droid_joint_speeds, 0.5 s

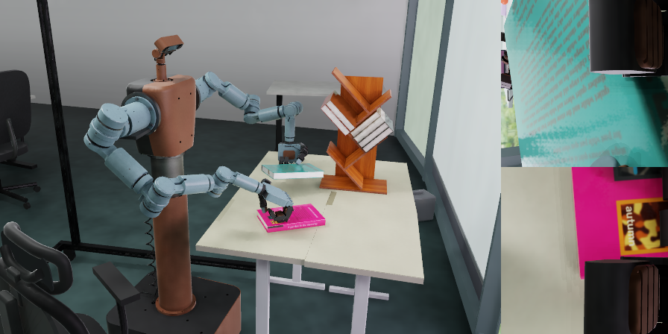R joints 143 -87 6 64 -2 -34 -110, 491 -75 45, -41 -5 -91, -91 -7 41, 41, tips -75 -72 110, -79 -122 116, -56 -132 113, -14 -82 63, 5 -92 54. L joints -128 -49 -74 78 -48 -106 69, 473 381 78, 38 -92 -2, -34 -12 -93, 20, tips -65 85 94, -74 119 110, -50 128 109, -12 83 62, 8 91 53. Camera 980 -1679 856, -32 88 -34, 94 34 0

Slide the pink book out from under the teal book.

[0.06, 0.09, 0.01, 0.15, 0.12, -0.07, -0.08, 0.67, 0.000, 0.000, 0.000, -0.002, -0.004, 0.001, -0.004, -0.010, 0.003, 0.000, 0.000, 0.000, 0.000, 0.000, 0.000, 0.00, 0.00, 0.00, 0.00, 0.00, 0.00, 0.00, 0.91, 0.000, 0.000, 0.000, 0.000, 0.000, 0.000, 0.000, 0.000, 0.000, 0.000, 0.000, 0.000, 0.000, 0.000, 0.000]
